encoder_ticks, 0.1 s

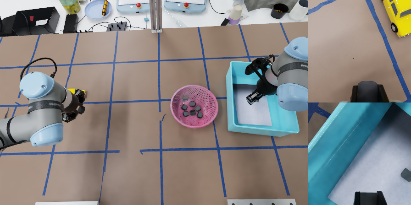R joints 72 -81 119 -128 -90 -49, 491 -395 96, 0 0 -100, 50 -87 0, 23. L joints -79 -93 -131 -35 90 -56, 473 334 101, 19 7 -98, 91 -40 15, 25. Camera 167 -10 806, 42 4 -91, -2 -100 -5
2862,1127,3403,589,1020,1494,23,1150,987,560,1653,3075,1408,25

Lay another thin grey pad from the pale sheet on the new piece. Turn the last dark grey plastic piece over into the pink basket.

2889,1109,3392,614,1014,1363,12,1121,1026,524,1724,3087,1445,0
